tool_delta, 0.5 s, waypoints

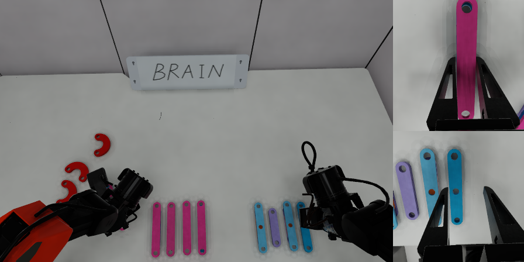R 273 770 199, 0 93 36, 100 -1 2, 36. L -216 822 233, -20 88 42, 90 0 44, 20. Camera 847, -1 87 48, 100 1 0

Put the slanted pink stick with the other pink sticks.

R505513497500507499501 L514499474501500501488
